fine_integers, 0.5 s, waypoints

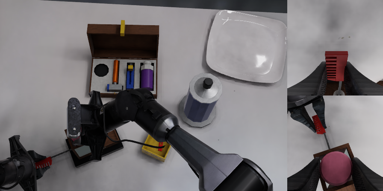R 243 140 151, -10 63 -77, 99 15 0, 39. L 180 245 49, 35 -30 -89, 87 47 18, 22. Camera 8 -37 985, 38 3 -92, 8 -100 0
24301,13970,15107,-16599,-19372,-5924,3909,18044,24485,4906,14151,22611,-1053,2173

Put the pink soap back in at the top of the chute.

24411,14192,15438,-16597,-19293,-6134,0,18066,24481,4890,14137,22620,-1065,0
